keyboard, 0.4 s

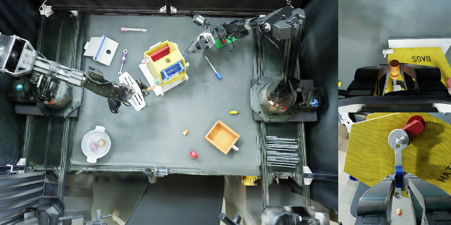R 73 929 423, -85 0 -52, -21 92 34, 9. L -81 949 277, 41 87 26, -50 -2 86, 13. Camera 1064, 1 98 19, 100 -1 0

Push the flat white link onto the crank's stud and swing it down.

R> d1 f2 l1 x9 L> d2 w2 x13
